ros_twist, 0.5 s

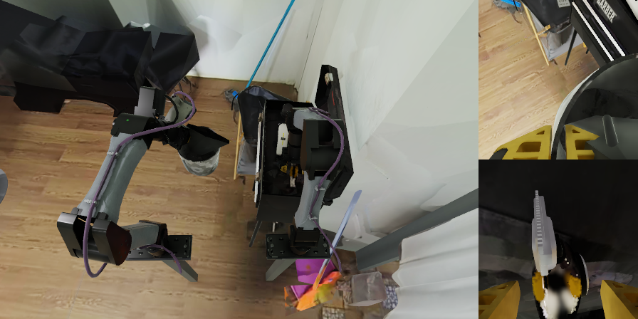R 281 -250 25, -32 -9 -94, -16 -98 14, 55. L 291 134 248, 50 -35 -79, -56 -83 1, 5. Camera -193 -21 908, 51 -2 -86, -1 -100 1

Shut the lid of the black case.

right_twist: {linear: {x: 0.012, y: 0.004, z: 0.132}, angular: {x: -0.02, y: -0.09, z: 0.02}}
right_gripper: {position: 0.056}
left_twist: {linear: {x: 0.000, y: 0.000, z: 0.000}, angular: {x: 0.00, y: 0.00, z: 0.00}}
left_gripper: {position: 0.000}
